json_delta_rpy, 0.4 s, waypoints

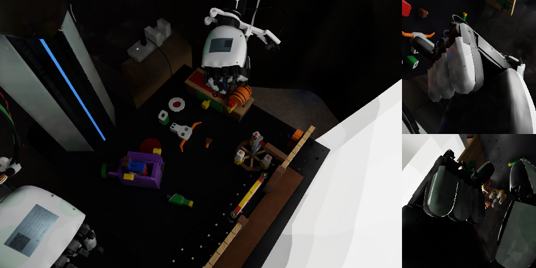R 429 -281 215, -1 42 -91, -100 -2 0, 23, tips 38 96 70, 40 48 74, 24 75 5, 40 72 -8, 55 71 -20. L 417 169 123, -11 -9 -99, 37 -93 4, 23, tips 18 -97 80, 18 -47 81, 14 -73 18, 31 -74 7, 48 -74 -3. Camera 628 -214 665, -28 38 -88, 80 59 0

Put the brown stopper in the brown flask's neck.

{"right": {"position": {"x": 0.1, "y": 0.3, "z": 0.2}, "rotation": {"roll": 0.1, "pitch": 0.0, "yaw": 0.0}, "grip": 0.29, "thumb": {"thumb_x": 0.0, "thumb_y": -0.8, "thumb_z": -0.1}, "index": {"index_x": 0.0, "index_y": 0.6, "index_z": -0.2}}, "left": {"position": {"x": 8.1, "y": -36.0, "z": -18.3}, "rotation": {"roll": -2.0, "pitch": 0.9, "yaw": 28.3}, "grip": 0.30, "middle": {"middle_x": -0.1, "middle_y": 0.0, "middle_z": -0.1}}}
